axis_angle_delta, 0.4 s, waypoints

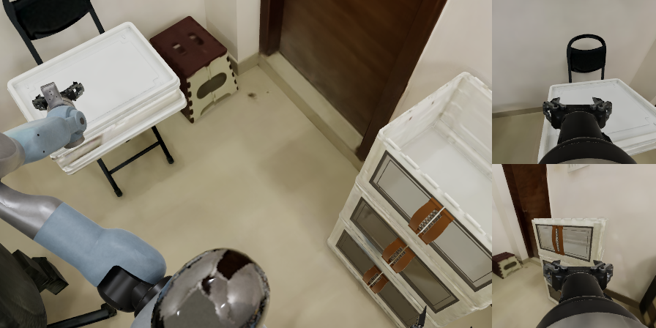R 419 -339 723, 93 24 -28, 25 -97 -1, 104. L 257 900 687, 33 81 -49, 93 -38 0, 103. Camera -39 -117 1831, 36 31 -88, 65 -76 0

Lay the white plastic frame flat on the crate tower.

left position: -0.4 0.2 -0.6; rotation: -0.31 0.37 0.88 0.4; gripper: 10.3
